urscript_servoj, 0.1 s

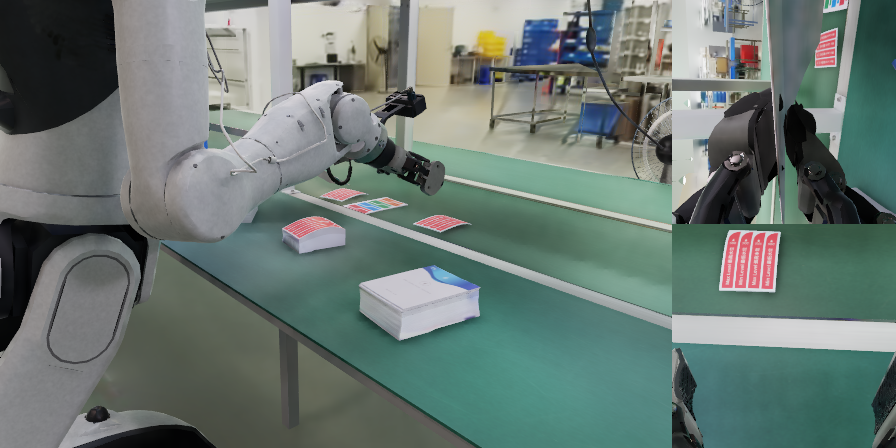R joints -88 -77 75 -113 -83 16 45, 487 -182 135, 86 5 -51, 5 -100 -2, 115. L joints 27 3 36 -129 126 45 -18, 288 256 199, 85 -47 -23, -30 -8 -95, 2. Camera -267 -864 370, 60 73 -31, 77 -64 0
servoj([-1.5277, -1.3503, 1.3094, -1.9703, -1.4472, 0.2843, 0.7908]) # right
rq_move(12) # right
servoj([0.4735, 0.0608, 0.6249, -2.2487, 2.1921, 0.7798, -0.3212]) # left
rq_move(252) # left

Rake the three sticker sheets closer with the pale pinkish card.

servoj([-1.4385, -1.3917, 1.2840, -1.8755, -1.4694, 0.3038, 0.8195]) # right
rq_move(19) # right
servoj([0.5058, 0.1304, 0.6497, -2.1788, 2.2895, 0.8334, -0.2198]) # left
rq_move(255) # left
